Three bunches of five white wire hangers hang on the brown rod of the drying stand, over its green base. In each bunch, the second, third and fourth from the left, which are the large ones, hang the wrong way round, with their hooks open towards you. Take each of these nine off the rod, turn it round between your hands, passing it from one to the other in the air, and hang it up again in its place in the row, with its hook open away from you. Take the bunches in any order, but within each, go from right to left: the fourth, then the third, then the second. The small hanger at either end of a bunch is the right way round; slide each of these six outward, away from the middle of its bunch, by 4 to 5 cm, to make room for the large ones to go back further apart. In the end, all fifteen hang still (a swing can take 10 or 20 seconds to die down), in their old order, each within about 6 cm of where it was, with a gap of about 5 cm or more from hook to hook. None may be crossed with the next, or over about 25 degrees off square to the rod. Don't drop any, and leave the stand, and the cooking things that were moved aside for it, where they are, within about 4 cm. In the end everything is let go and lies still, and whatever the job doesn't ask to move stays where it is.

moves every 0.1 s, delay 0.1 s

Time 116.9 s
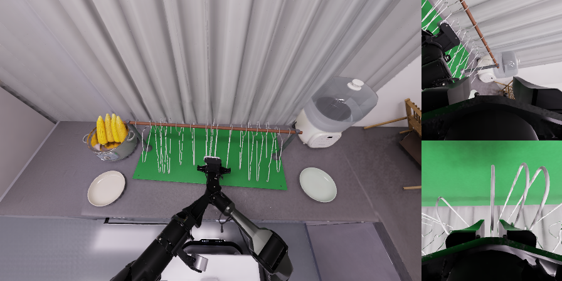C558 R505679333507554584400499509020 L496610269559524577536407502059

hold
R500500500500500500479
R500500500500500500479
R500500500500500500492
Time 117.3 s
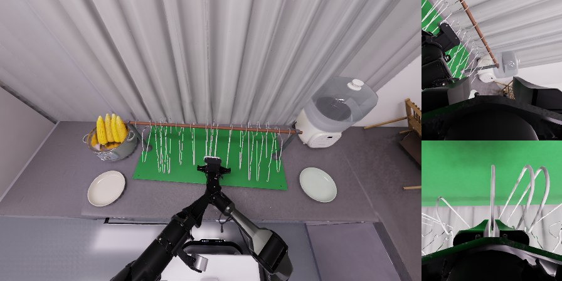C558 R505679333507554584400499509002 L496610269559524577536407502059

hold
hold
hold
R500495500 L499500501
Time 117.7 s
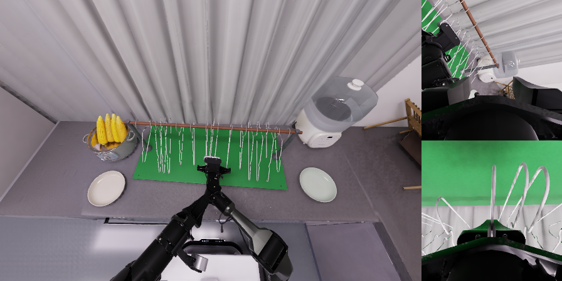C558 R505679333507554584400499509002 L496610269559524577536407502059

R501491500501500499499 L498501503500499500500
R500486501501499499499 L495501507499497499500
R500483501500498500499 L493501511499496499500
R501477504499497501499 L489501516499493499500
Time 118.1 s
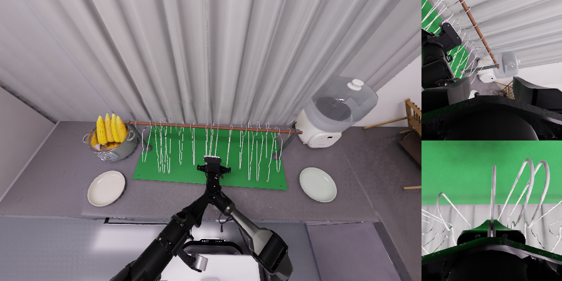C558 R504677333507554584400499509002 L495610270558524578536407503059

R504473506498496501499 L486502520499492499500
R508471509497496502499 L488502512497496499500
R509472511497496502499 L490502503496501499500
R507478513496496502499 L497502493495505499500
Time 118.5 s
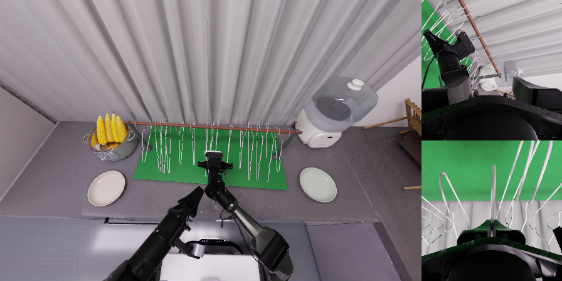C558 R506670335504557582400498506002 L492611274553526581536407506059

R504486514496496502499 L501501487495507499500
R501504515495497501499 L502498485497507499500
R499517515494497501499 L503496484499507499500
R497525510496498502499 L503496487500505499500
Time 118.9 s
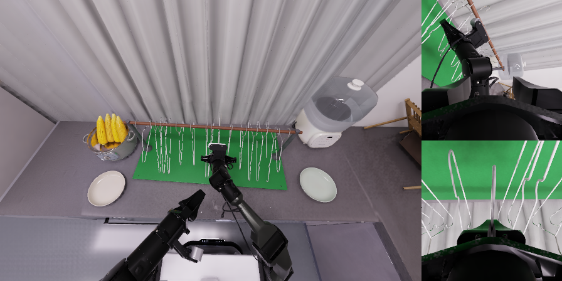C558 R510668340503563578400499505002 L493612272558530576538408507059

R495527505 L502496489500504498500
R493525500502498503499 L501496491500503498500
R492523497504498503499 L499496494
R491516492505498503499 L499497495
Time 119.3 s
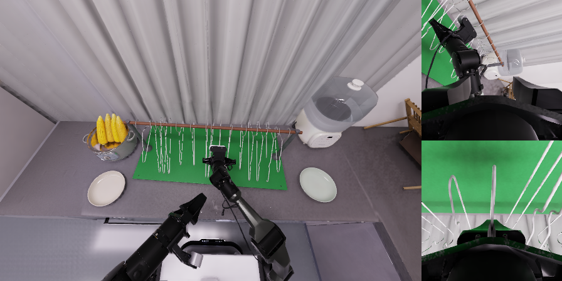C558 R511680339506566575400501507002 L494612270560529574538408506059

R490512488505497503499 L499497496
R490509483505497503499 L499497496
R491508479505498503499 L499497496
R494505472505499502499 L499498496
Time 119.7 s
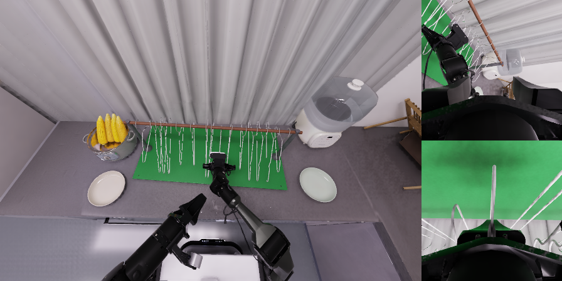C558 R511685335506565576400501507002 L493612270560529574537407506059

R496503466504500500499 L500499497
R497497458504498499499
R499493453504496499499
R505485449503493498499
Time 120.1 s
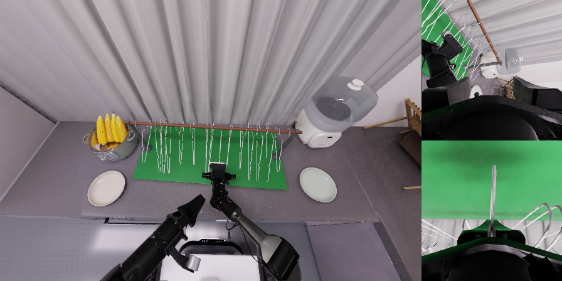C558 R510685323506561579400502506002 L493611269561528574536407506059

R510479448503491497499
R515475446503489496499
R518474445504487495499
R525476448506484489499
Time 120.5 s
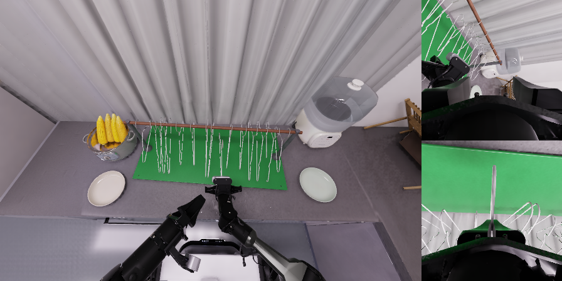C558 R515674303496557582400501494002 L493611269561529574536407506059

R530478452508481482499
R536482458512479474499
R538485462514477468499
R536485470517478465499
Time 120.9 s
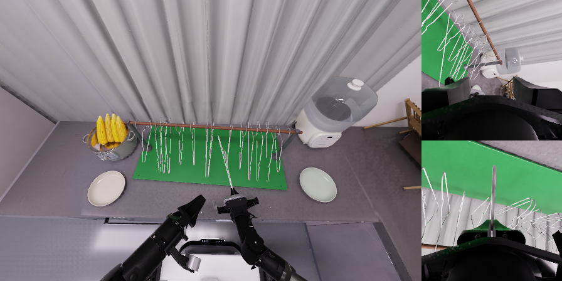C558 R528663287487547588406521474002 L493611269561528574536407506059

R532483477520479463499
R523479488523482464499
R515475496526484465499
R503471504526485467499
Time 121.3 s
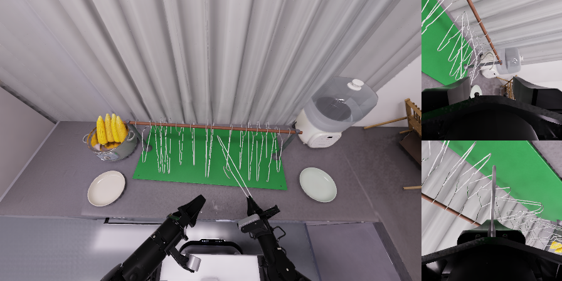C558 R541652279482528594425559468002 L493611269561528574536407506059

R495469509527487468499
R488468511525488471499
R483469512522489473499
R481478511516491478499
